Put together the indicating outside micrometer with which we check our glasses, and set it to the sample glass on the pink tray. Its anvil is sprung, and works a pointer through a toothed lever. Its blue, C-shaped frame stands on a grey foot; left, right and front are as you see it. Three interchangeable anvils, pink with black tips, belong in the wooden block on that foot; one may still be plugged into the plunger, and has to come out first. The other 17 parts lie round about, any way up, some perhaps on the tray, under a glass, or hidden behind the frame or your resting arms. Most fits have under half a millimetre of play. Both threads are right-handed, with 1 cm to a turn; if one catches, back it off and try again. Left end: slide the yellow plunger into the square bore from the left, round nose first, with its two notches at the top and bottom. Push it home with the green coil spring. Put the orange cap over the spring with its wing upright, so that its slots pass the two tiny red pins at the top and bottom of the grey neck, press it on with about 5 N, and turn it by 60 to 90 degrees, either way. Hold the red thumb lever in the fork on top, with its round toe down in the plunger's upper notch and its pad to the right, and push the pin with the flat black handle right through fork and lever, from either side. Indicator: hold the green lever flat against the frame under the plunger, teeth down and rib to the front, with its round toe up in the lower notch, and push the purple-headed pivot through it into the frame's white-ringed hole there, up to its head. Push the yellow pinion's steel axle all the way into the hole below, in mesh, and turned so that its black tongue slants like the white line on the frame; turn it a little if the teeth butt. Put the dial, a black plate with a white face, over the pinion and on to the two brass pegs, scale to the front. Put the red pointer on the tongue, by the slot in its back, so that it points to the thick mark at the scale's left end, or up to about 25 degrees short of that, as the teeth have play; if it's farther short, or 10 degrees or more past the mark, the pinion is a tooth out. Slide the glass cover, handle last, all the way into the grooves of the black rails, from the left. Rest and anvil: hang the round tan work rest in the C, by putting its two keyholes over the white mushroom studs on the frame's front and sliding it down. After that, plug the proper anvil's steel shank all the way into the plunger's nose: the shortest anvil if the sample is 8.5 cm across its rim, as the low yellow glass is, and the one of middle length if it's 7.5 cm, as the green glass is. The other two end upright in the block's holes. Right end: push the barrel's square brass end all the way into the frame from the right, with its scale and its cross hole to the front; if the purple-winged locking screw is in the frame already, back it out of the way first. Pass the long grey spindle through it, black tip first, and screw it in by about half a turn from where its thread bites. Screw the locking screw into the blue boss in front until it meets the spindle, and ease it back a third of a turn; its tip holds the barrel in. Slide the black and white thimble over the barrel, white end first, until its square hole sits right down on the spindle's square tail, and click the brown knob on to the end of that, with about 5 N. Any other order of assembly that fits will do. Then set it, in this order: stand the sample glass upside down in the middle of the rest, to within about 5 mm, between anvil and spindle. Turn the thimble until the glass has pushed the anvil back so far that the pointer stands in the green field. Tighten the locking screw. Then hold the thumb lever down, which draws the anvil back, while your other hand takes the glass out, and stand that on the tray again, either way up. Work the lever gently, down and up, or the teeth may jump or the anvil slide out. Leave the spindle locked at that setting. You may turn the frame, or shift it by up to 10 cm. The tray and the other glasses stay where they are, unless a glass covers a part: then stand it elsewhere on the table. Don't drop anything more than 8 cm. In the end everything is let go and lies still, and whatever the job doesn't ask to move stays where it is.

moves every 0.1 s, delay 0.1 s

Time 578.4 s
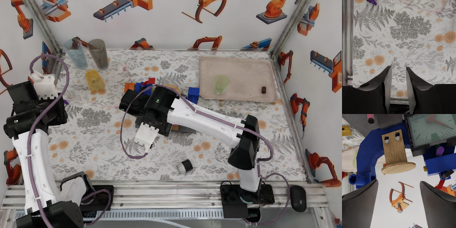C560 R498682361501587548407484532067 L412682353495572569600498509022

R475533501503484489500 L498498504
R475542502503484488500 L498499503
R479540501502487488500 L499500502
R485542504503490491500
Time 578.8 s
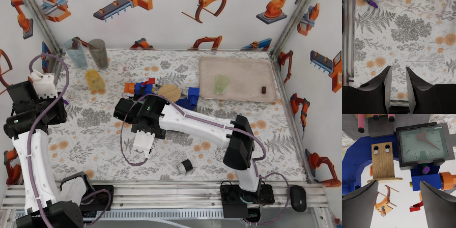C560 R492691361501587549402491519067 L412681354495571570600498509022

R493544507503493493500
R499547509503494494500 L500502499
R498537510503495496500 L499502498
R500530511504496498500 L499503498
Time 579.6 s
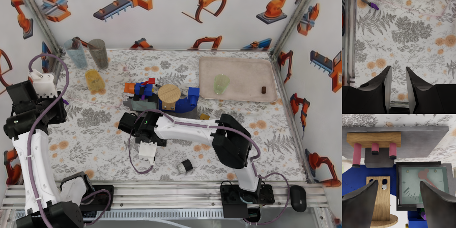C560 R492713363503587549401498511067 L412681354494570571600499509022

R505511507503499498500 L500503499
R505509506503499498500 L500503499
R506510506502499497500 L500503499
R507508506502499497500 L500502499
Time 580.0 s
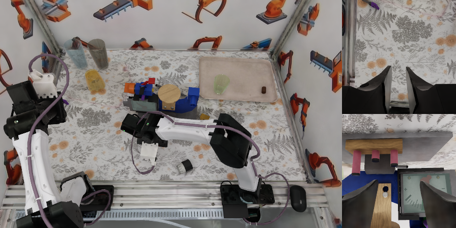C560 R493717364503587549401497511067 L411681354494570571600499509022

R507508505502499498500
R507508504502499497500
R505505503502499497500
R503501503502499498500
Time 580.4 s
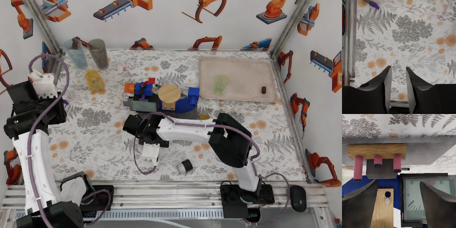C560 R494719364503587549401497511067 L411681354494570571600499510022

R504500503502499498500
R504500503502499497500
R505500503502499497500
R505500503502499497500
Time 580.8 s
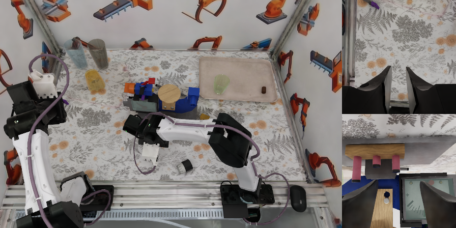C560 R494719364502587550401497510067 L411681354494571571600499510022

R505500503502499497500
R504499502
R502498501
hold
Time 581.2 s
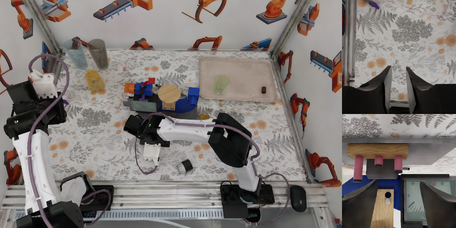C560 R495720365504586551400499509067 L411681354494571571600499510022

hold
hold
hold
R492501506503498505464
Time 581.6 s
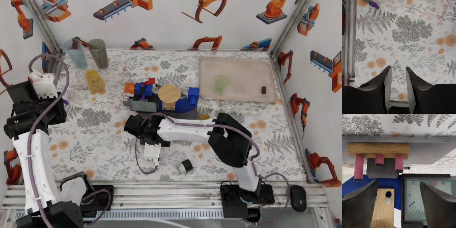C560 R495720365504586551400500509067 L411681354494571571600499510022

R485504512506497509464
R485503511505497509479
R492504508503499506500
R499505505501500502500
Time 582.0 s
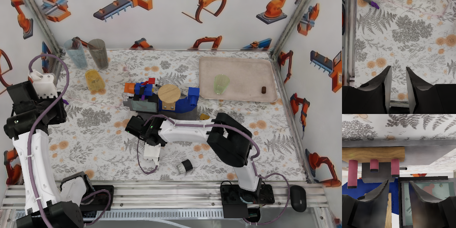C560 R493722367499584554400495507031 L411681354494571571600499510022

R505509501
R507510500499501498500
R506508500
R502506502
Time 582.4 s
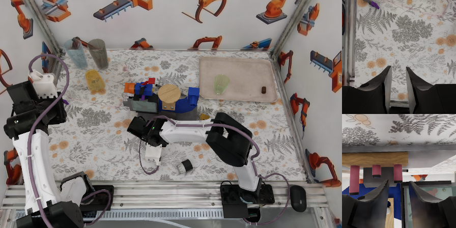C560 R495724367500584554400496507031 L411681354494571571600499510022

R501508503499501499500
R501509504
R500511504499501498500
R499513504498501497500
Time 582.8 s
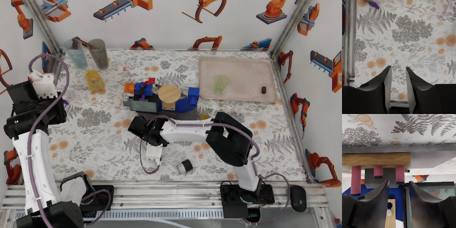C560 R496725368501584554400496508031 L411681354494571571600499510022

R498513503498500497500
R498513502
R497511502
R497510501
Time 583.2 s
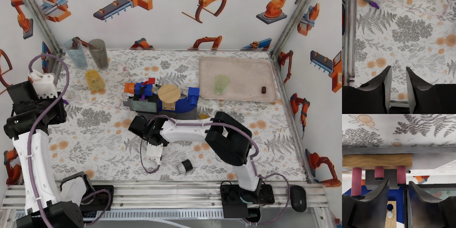C560 R496726368501584554400497508031 L411681354494571571600499510022

R497510501
R497510501
R497508501
R497504501
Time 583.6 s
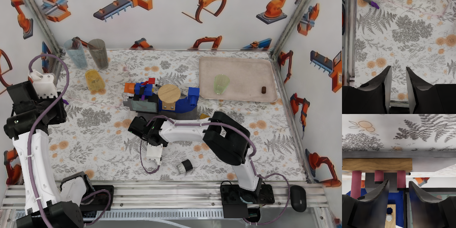C560 R496728368503585553400498508031 L411681354494571571600499510022

R498500501
hold
hold
hold
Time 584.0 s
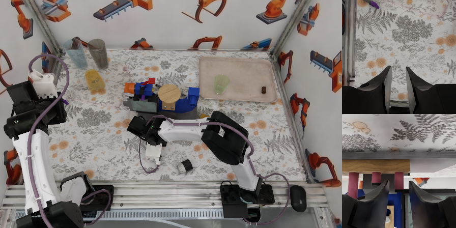C560 R495728369503585553400498508031 L411681354494571571600499510022

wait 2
R499501499500500501470
R499501499500500501470
R500501499500500500486
R501502499500500500488
